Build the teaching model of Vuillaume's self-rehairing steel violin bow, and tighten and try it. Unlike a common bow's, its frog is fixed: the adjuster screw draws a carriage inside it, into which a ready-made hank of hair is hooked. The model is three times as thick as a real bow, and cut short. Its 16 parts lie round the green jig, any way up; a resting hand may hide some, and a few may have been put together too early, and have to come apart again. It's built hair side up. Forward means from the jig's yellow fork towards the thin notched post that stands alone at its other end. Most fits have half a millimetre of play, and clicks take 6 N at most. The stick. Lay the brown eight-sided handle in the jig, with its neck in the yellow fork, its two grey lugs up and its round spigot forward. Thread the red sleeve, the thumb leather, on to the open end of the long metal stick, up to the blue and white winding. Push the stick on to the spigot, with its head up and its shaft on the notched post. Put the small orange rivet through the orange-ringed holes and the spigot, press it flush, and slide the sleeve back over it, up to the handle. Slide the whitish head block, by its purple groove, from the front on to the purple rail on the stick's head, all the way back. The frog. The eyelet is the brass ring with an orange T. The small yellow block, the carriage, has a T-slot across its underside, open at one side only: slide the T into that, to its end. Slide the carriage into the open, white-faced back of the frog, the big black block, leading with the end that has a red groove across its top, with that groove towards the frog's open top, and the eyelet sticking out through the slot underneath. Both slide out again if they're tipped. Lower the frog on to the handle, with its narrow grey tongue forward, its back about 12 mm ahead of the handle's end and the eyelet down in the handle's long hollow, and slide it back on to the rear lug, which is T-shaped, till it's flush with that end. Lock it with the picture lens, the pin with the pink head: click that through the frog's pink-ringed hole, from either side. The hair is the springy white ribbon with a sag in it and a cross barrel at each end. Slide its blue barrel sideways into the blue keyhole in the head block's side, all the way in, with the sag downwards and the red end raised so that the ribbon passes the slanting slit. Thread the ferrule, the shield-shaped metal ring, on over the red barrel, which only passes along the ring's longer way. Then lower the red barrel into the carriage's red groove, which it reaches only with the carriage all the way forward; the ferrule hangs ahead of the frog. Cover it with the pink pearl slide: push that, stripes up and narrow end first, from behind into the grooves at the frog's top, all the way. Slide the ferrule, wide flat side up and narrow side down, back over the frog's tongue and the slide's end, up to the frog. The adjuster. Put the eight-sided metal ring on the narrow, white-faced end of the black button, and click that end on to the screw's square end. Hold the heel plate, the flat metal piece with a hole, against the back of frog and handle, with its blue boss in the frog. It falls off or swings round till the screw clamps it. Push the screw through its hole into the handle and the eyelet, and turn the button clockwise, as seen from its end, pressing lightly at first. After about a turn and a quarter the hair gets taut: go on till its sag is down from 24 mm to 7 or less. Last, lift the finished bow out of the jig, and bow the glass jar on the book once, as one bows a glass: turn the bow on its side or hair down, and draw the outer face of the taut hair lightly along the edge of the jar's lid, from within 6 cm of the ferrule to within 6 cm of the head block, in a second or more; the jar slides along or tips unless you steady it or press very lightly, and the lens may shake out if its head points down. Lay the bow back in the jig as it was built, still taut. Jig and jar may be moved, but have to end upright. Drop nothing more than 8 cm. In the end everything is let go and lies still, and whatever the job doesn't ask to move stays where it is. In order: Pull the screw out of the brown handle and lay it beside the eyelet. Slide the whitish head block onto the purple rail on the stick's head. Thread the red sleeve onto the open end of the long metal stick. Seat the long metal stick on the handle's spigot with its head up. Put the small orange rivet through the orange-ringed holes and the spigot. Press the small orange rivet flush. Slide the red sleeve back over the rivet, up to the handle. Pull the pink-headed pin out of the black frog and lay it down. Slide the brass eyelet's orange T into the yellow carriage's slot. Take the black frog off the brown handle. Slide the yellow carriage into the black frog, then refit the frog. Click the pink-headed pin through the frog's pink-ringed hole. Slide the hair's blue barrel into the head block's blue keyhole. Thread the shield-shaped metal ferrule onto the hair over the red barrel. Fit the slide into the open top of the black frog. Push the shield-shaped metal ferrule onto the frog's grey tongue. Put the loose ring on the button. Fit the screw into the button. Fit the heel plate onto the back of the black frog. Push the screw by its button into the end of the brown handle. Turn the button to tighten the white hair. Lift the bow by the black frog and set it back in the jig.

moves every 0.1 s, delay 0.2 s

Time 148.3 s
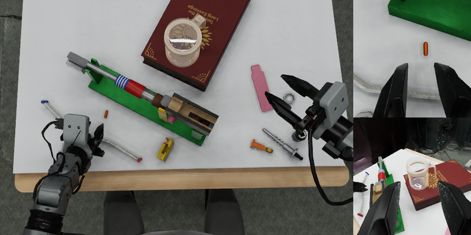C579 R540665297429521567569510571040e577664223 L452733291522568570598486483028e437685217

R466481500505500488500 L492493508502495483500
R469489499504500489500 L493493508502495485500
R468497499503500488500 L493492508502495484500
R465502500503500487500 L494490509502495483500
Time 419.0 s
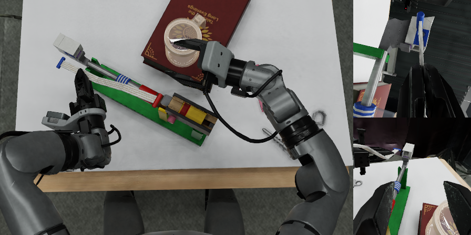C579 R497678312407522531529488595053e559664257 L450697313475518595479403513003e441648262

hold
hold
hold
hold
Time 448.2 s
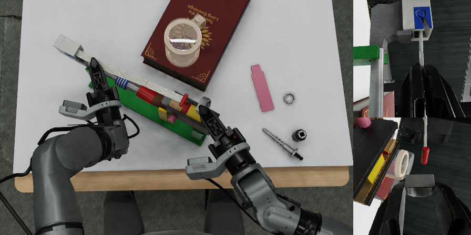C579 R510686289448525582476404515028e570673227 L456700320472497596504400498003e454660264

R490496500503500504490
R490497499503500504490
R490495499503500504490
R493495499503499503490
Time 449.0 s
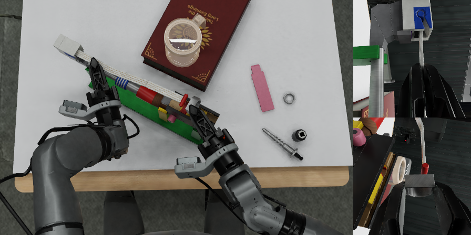C579 R506687289449520584481403512028e566678226 L456700320472497596504400498003e454660264

R496493499
R496493499
R497494498
R497494498
R496494498
R496494498
R497494498
R497494499
R497494499
R497494499
R497494498
R497494499
R497494499
R497494499
R497494499
R497494499
R497494499
R498495499
R499497499
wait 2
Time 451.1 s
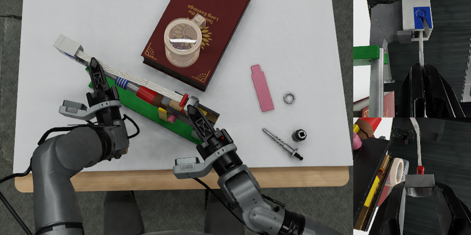C579 R505686289448518583482402511028e566678227 L456700320472497596504400498003e454660264

hold
R498500501
R498500503500498500490
R497501504
R498504505499498500490
R499503504
R500502502
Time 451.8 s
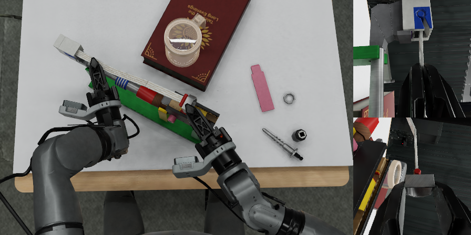C579 R504685290446517582483402509028e566678228 L456700320472497596504400498003e454660264

R501502501
R501501501
R501501501
R501501501
R501501501
R501501501
R501501501
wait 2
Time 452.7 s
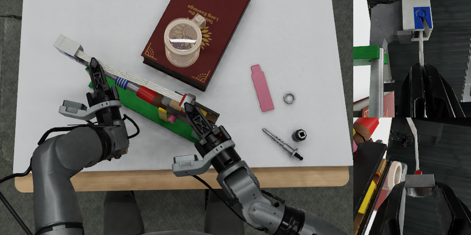C579 R504685290446518582483402510028e566678228 L456700320472497596504400499003e454660264

hold
hold
hold
hold
R500500501
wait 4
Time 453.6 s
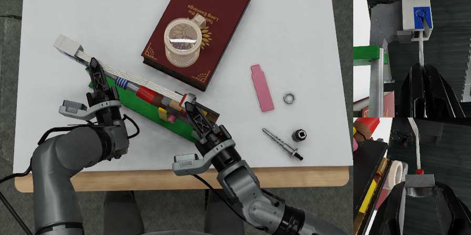C579 R504686291446518582483402510028e565678228 L456700320472497596504400499003e454660264

R498501501
R496501502
R495501502
R494502501
R495501500 L503500500
R496501499 L504500500
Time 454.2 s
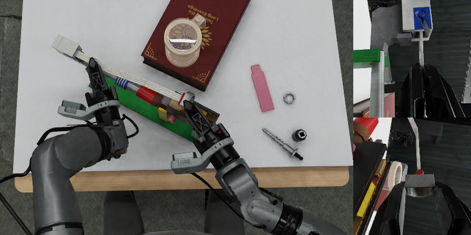C579 R503686292446518582483402510028e565679229 L455700320471498596505400499003e454659264

R497501499 L504500500
R497501499 L504500500
R497501499 L504500500
R497500498 L504500500
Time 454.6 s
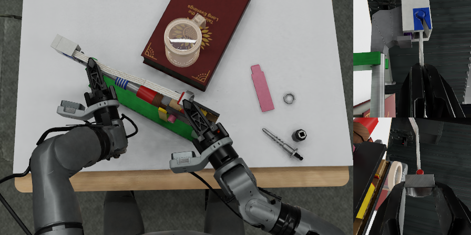C579 R503686292447518583483402510028e564679229 L454700320471498596505400499002e454659264

R497500498 L504500500
R497500498 L504500500
R496501498 L504500500
R495501498499498501490 L503500500
R495501498 L503500500
R495501498 L503500500
R495501498 L503500500
R495501498 L503500500
R495501498 L503500500
R495500498 L503500500
R495500498 L503500500
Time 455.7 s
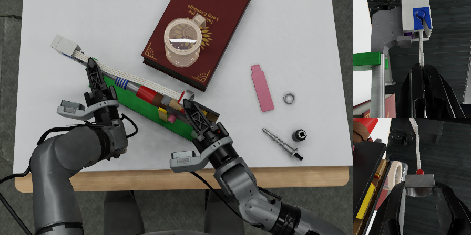C579 R503686292447517583483402510028e564679229 L454700320471497596505400499002e454660264

R495500498 L503500500
R498500497 L503500500
R501500497499497500490 L503500500
R503499497499497500490 L503500500
R506497498
R505498498
R503498499
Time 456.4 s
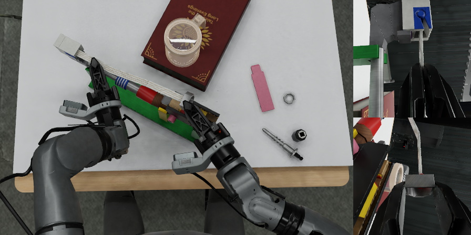C579 R504686291444519581482402511028e566678229 L456700320472497596505400498002e455660264

hold
hold
hold
hold
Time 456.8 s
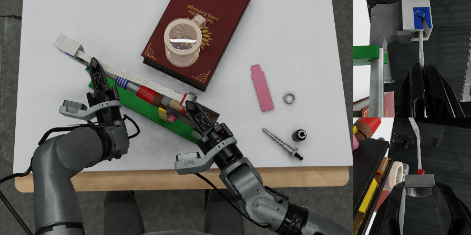C579 R505686291444519581482402511028e567677229 L456700320472497596505400498002e454660264

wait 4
R500500499
R501500499500502500490
hold
hold
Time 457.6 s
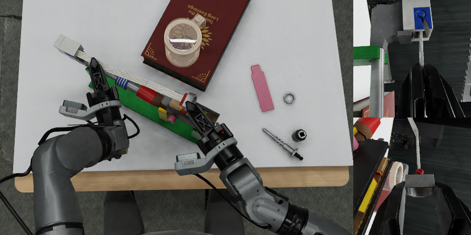C579 R505686291445519581483402511028e567677229 L456700320472497596505400498002e454660264

R498501498
R498501498
hold
hold
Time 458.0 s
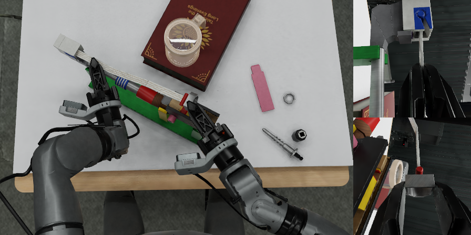C579 R505686291446518582483402511028e566678228 L456700320472497596505400498002e454660264

hold
hold
hold
R498500499
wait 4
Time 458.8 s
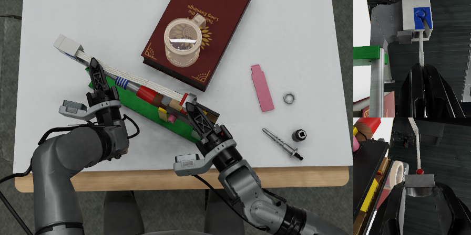C579 R505686290445519582483402511028e566678228 L456700320472497596505400498002e454660264

R498500501
R497500502
R496501503
R497502504
R498502502
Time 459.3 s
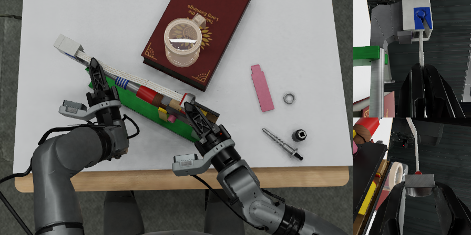C579 R504685291445518582484402511028e565678229 L456700320472497596505400498002e454660264

R499502501
hold
hold
hold
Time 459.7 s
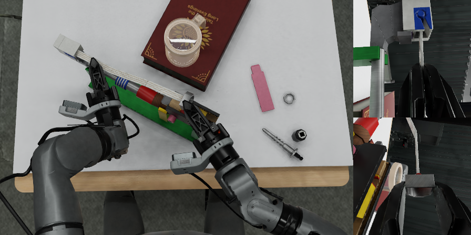C579 R503686291446519582483402511028e565679229 L456700320472497596505400498002e454660264

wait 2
R498500502
R497500503
R498500502
hold
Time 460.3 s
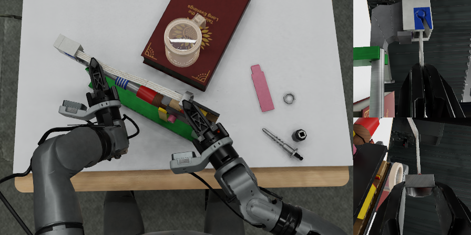C579 R503686292445518582483402511028e565679229 L456700320472497596505400498002e454660264

hold
hold
R496501502
R492502503
R490503505
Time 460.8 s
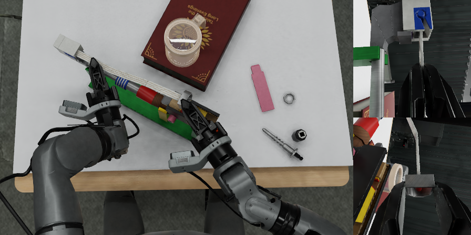C579 R502686292445519582483402511028e564679230 L456700320472497596505400498002e454660264

R491504505
R493504504494502502490
R496503504487503505490
R497501503482504508490
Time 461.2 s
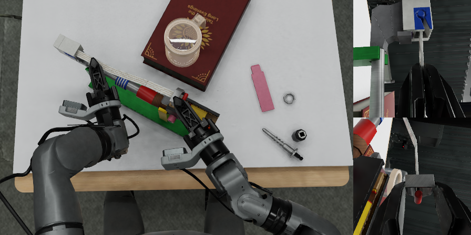C579 R498687294445519581484402512028e560682233 L456700320472497596505400498002e454660264

R497498503481505510490
R497498503481505510490
R497499504481505510490
R497499504481505510490
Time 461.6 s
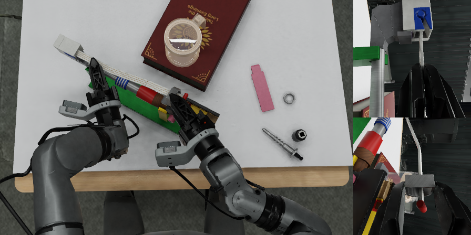C579 R497687294447530579492405531028e557683235 L456700320472497596505400498002e454660264

R497499503481505510490
R498499503481505510490
R498499503481505509490
R497499503481504509490
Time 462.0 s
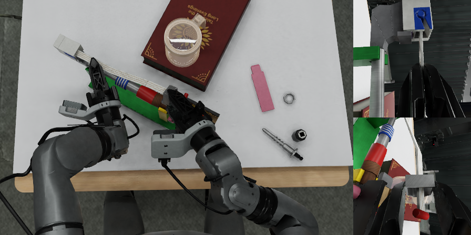C579 R495687296447543573507416554028e551684239 L456700320472497596505400498002e454660264

R497500503481504510490
R498502503480505510490
R498503503480505509490
R498502503480505509490
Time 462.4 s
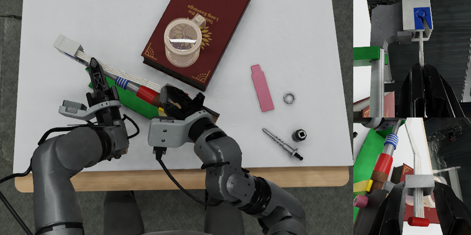C579 R494686297445551566517430569028e547684243 L456700320472497596505400498002e454660264

R498503503480505509490
R498502504480505509490
R497502504480505509490
R497502503480505510490
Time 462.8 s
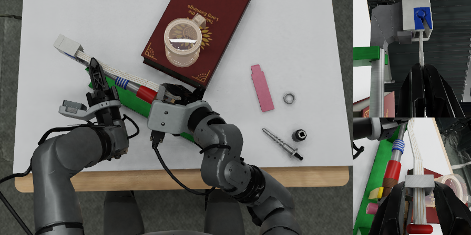C579 R492686298442560555529452583028e542682248 L456700320472497596505400498002e454660264

R497502503479505510490
R496502503479504510490
R496501503480504509490
R496501502480504510490
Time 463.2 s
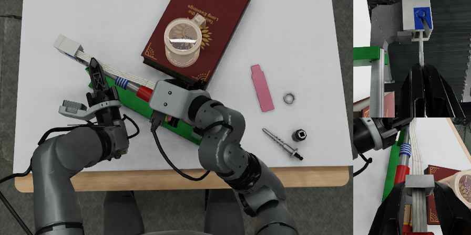C579 R492686299439564546537473589028e538680252 L456700320472497596505400498002e454660264

R495500502480504510490
R495503502487503507490
R495505501493501503490
R496504500
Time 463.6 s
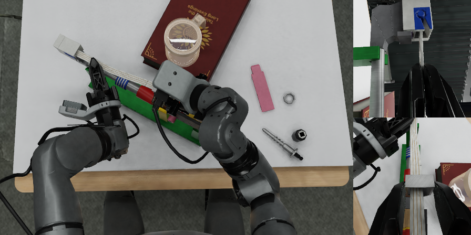C579 R490687301434566534545499589028e535678255 L456700320472497596505400498002e454660264

R496505501
R495505501
R495505501
R496502500
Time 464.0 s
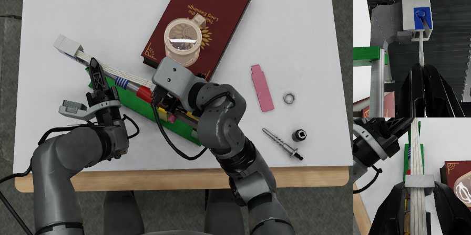C579 R490689301433567533545501589028e534678255 L456700320472497596505400498002e454660264

R497500500
R498500499
R498499499
R498499499
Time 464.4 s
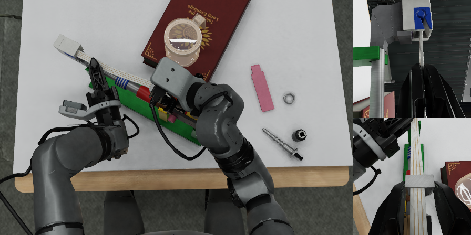C579 R489690302434567533545501589028e533678255 L456700320472497596505400498002e454660264

R497499499
R497499499
R498499499
R498499499
R497499499
R497499499
R498499499
R498499499
R497499499
R497499499
R498499499
R498499499
R497499499
R497499499
R497499499
R498499499
R498499499
R497499499
R497499499
R498499499
R498499499500499501514
R497499499500499501510
R497499499500499501508
R497498499
R498498499
R498499499
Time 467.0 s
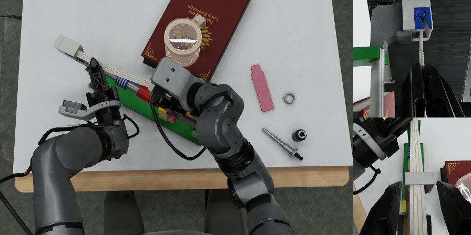C579 R489690302434567533545501589038e533678255 L456700320472497596505400498002e454660264

R497498499
R497498499
R497498499
R497498499
R497498499
R498498499
R498499500
R499498500
hold
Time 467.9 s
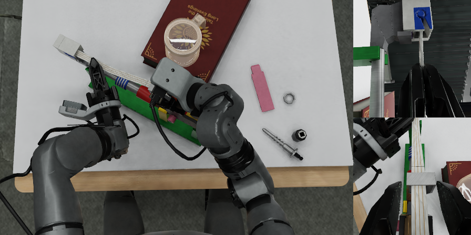C579 R489690301433567533545501589038e534678255 L456700320472497596505400498002e454660264

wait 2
R501498500500500500508
R502497499500500500508
R506493496
R510489494
R512487493
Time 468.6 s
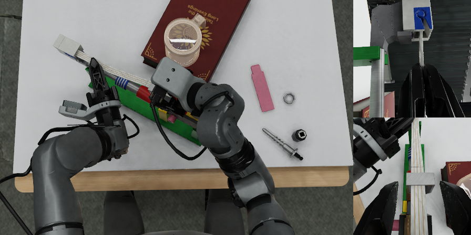C579 R490689301433566533545501589045e534678255 L456700320472497596505400498002e454660264

R511487492
R511487492
R511488492
R515490491507502503500
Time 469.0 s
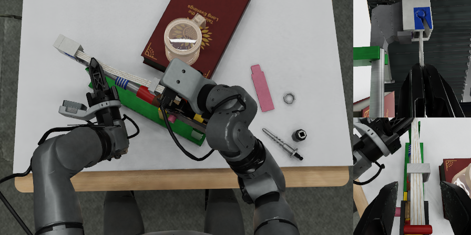C579 R494684299433566533545501589045e539677255 L456700320472497596505400498002e454660264

R518492489513505506500
R521492490519508508500
R523490493522509508500e510525458
R523492493523508506500e506524451
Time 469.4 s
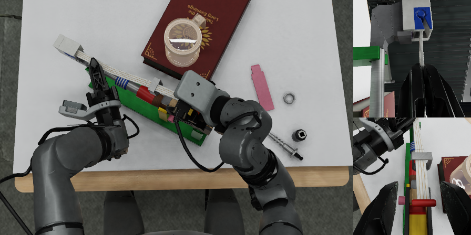C579 R499683295431561539547497588045e543680251 L456700320472497596505400498002e454660264

R521493491523505506500
R521495490525504505500
R522496489526502503500
R521497488526498502500
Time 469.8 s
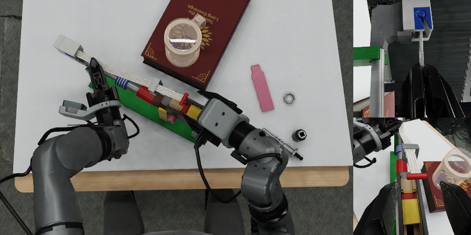C579 R508683291432541561558478579045e544688230 L456700320472497596505400498002e454660264

R520499487525495502500
R520504486522490503500
R520505485520487503500
R514504489513490502500
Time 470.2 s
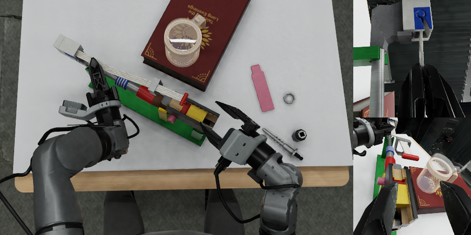C579 R516684286428521567555458572045e545689214 L456700320472497596505400498002e454660264

R513505488509489503500
R512507487508487502500
R512507489506489502500
R511505490505490503500
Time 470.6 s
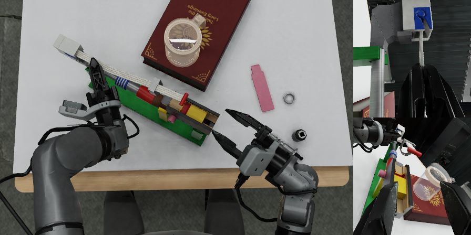C579 R521686283418510557544447573045e549688212 L456700320472497596505400498002e454660264

R510504490504490503500
R510504491503491503500
R510504492503492503500
R508503494501495502500
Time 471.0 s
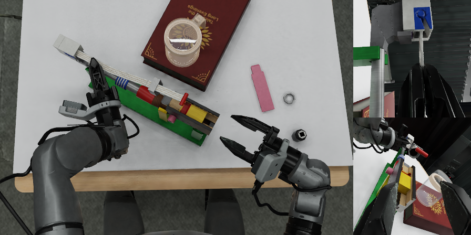C579 R524687280411505546536443574045e553687215 L456700320472497596505400498002e454660264

R506503496e511495499 L500501500501501502499
R503502497e510494496 L500502499501501504499
R501503497 L500502500501501506499
R501502497 L501502500500501506499
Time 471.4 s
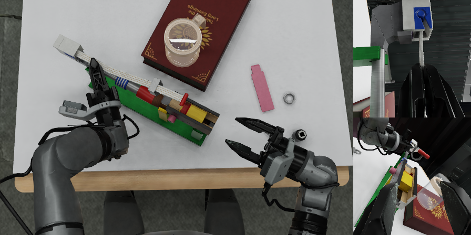C579 R525687279409504542532441574045e555686217 L456700320472496596506400498002e455660264

R502503497 L500503500500501507499
R502503497 L500503499500501507499
R502503497 L500503499501501507499
R502503497 L500503499501501507499
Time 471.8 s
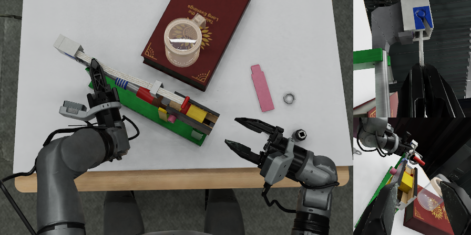C579 R525687279409503542533442574045e556686217 L456701320473494596513401497002e456662263

R502503497 L501502500500501505499
R502503497
R502502498
hold
